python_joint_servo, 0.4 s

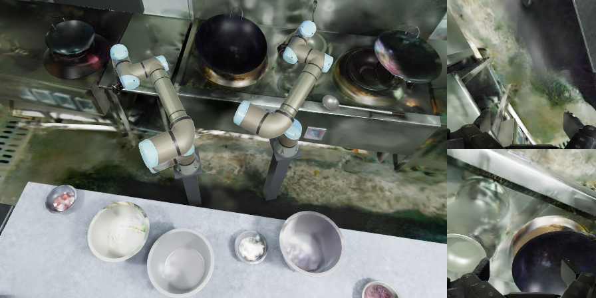R joints 45 -128 111 -96 -70 -42, 374 -360 443, 50 0 -87, -2 100 -2, 88. L joints 105 -115 106 -94 -84 -29, 308 554 394, 18 16 -97, -70 71 -1, 88. Camera -896 258 1676, 50 -10 -86, -19 -98 0
right.servo_j([0.787, -2.228, 1.933, -1.674, -1.223, -0.728])
right.gripper.move(0.088)
left.servo_j([1.825, -2.012, 1.852, -1.638, -1.461, -0.502])
left.gripper.move(0.088)

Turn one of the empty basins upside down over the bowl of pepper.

left.servo_j([2.262, -1.837, 1.753, -1.491, -1.470, -0.695])
